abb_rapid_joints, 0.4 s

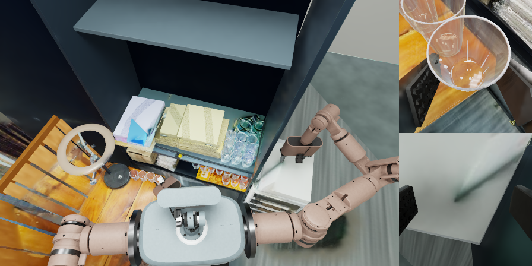R joints -14 25 32 -105 90 110 -138, 346 -493 393, -1 2 -100, 6 100 2, 82. L joints -79 -114 138 -66 70 80 -97, 404 200 47, 58 40 -71, 57 -83 0, 48. Camera -127 -18 1483, 51 -3 -86, -6 -100 0
T_ROB_R: MoveAbsJ [-14.1,24.7,32.4,-105.4,90.4,110.1,-137.9], vmax, fine, tool0;
T_ROB_R: g_MoveTo 81.7;
T_ROB_L: MoveAbsJ [-78.9,-114.2,138.5,-65.8,70.4,80.4,-97.5], vmax, fine, tool0;
T_ROB_L: g_MoveTo 48.3;

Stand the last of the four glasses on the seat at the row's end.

T_ROB_L: MoveAbsJ [-81.4,-111.8,142.7,-64.5,65.7,82.8,-100.7], vmax, fine, tool0;
T_ROB_L: g_MoveTo 46.2;
